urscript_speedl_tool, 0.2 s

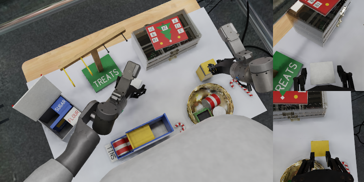R 272 872 338, -21 87 45, 91 0 42, 26. L -12 924 288, 31 71 64, 90 0 -44, 71. Camera 1012, 0 96 27, 100 0 0

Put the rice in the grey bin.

speedl(in_tool([0.001, 0.000, -0.002, 0.00, 0.00, 0.00]), a=5) # right
rq_move(164) # right
speedl(in_tool([0.000, 0.000, 0.000, 0.00, 0.00, 0.00]), a=5) # left
rq_move(0) # left
